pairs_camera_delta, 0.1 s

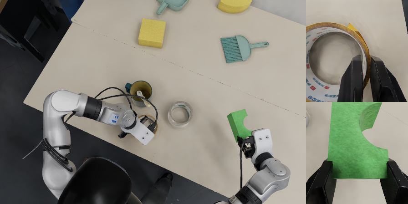R 304 112 799, -18 -51 84, 97 -23 8, 41. L -46 124 886, 28 49 83, -66 72 -20, 8. Camera 928, 0 -27 -96

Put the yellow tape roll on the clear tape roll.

R: position x=+0 y=+0 z=+0 rotation rx=-0.1 ry=+0.0 rz=+0.0 grip=-41 | L: position x=+23 y=-9 z=-54 rotation rx=-0.7 ry=+0.1 rz=+5.0 grip=-8
